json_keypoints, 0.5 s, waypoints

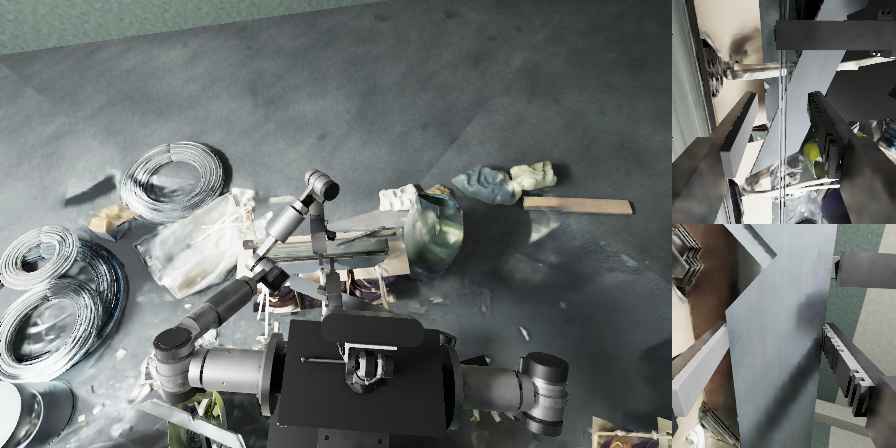R 377 79 116, 93 13 -33, 32 9 94, 51. L 393 119 145, -38 -7 -92, -91 -13 39, 30. Camera -84 49 1255, 48 2 -88, 7 -100 1
{"right": {"points": [265.2, 64.3, 155.5, 365.9, 76.1, 82.1, 388.9, 82.9, 149.4]}, "left": {"points": [438.6, 127.6, 255.8, 370.4, 115.9, 154.7, 415.8, 122.1, 135.6]}}

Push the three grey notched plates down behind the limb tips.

{"right": {"points": [266.7, 64.1, 156.8, 374.2, 77.6, 102.8, 384.1, 80.5, 132.1]}, "left": {"points": [437.4, 128.2, 251.3, 382.4, 118.5, 144.7, 400.6, 121.0, 136.9]}}
